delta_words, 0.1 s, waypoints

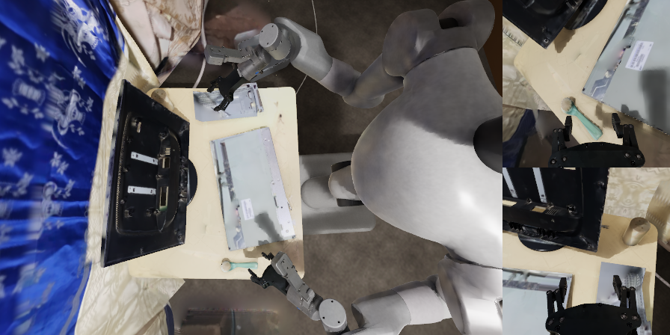R -126 625 367, -75 59 -30, -35 3 93, 70. L 25 711 -186, -67 67 31, 66 36 65, 62. Camera 839, 0 98 20, 100 0 0

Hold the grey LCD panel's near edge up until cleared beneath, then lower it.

L right 29 down 9 away 8 tipnear 2 cw 4 tipleft 3 open 1
